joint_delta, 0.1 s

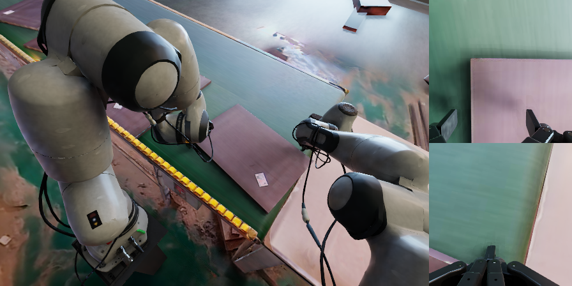R joints 12 54 4 -76 -5 141 5, 766 -98 17, 20 5 -98, 20 -98 -1, 1. L joints -20 12 15 -153 -41 177 -47, 458 323 24, 23 0 -97, 96 -16 23, 89. Camera -3 1 788, 52 28 -81, 59 -80 10

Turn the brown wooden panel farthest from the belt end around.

R504488500488502480509499 L524548476548485501523500
